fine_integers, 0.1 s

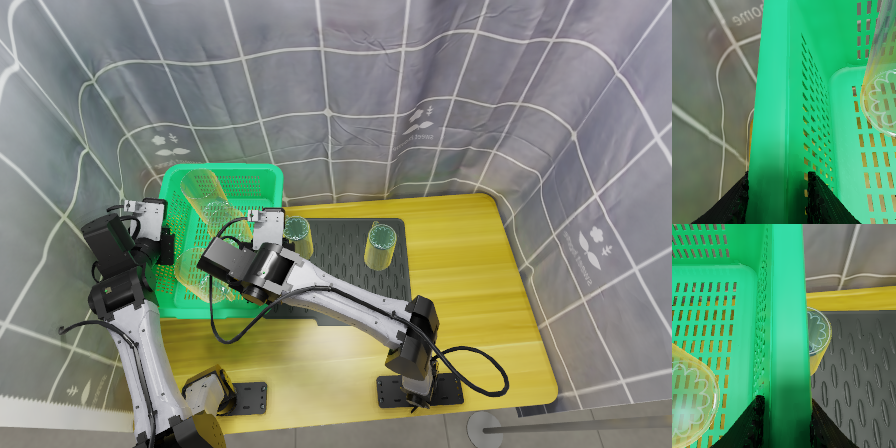R 270 83 280, 75 -3 -66, -6 -100 -3, 20. L 309 327 284, 80 9 -59, -5 -98 -21, 26. Camera -92 -31 992, 49 -2 -87, -4 -100 0
27029,8309,28039,28563,-1059,12973,1974,30936,32678,28353,-26497,2074,-13241,2609

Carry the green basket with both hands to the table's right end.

25701,4589,28677,28842,-806,12481,164,29415,29100,28713,-26942,1644,-12266,138
